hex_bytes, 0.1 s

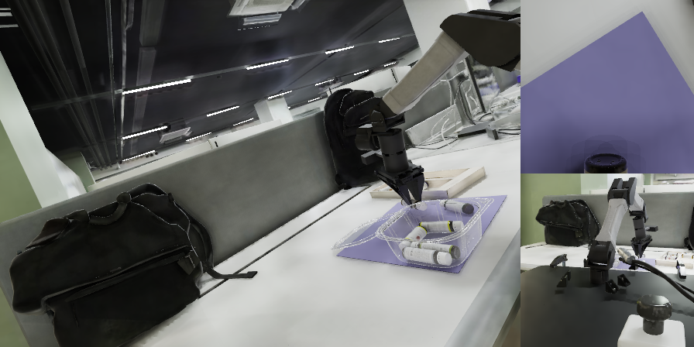R 333 263 671, 0 96 27, 100 -1 3, 19. Camera 300, -2 6 100, 93 38 0

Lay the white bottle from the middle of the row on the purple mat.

7F07FE821800800800FFF
